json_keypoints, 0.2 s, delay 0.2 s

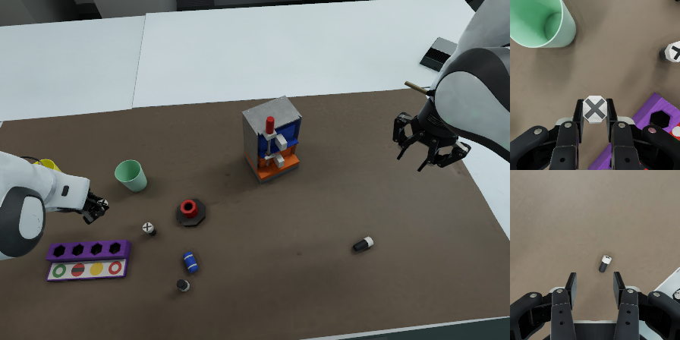R 440 -373 293, -6 -1 -100, -76 -64 6, 44. L 492 373 119, 24 -11 -96, -83 -54 -14, 24. Camera 145 -5 810, 51 -5 -86, -10 -99 0
{"right": {"points": [448.1, -371.8, 413.2, 464.6, -352.7, 291.6, 416.1, -393.6, 295.2]}, "left": {"points": [463.0, 386.7, 235.0, 473.3, 360.9, 116.2, 510.1, 384.9, 122.4]}}

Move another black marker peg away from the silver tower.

{"right": {"points": [448.0, -372.0, 413.2, 464.7, -352.8, 291.7, 416.0, -393.7, 295.2]}, "left": {"points": [479.5, 468.4, 199.5, 523.9, 418.5, 99.3, 538.0, 432.6, 100.5]}}
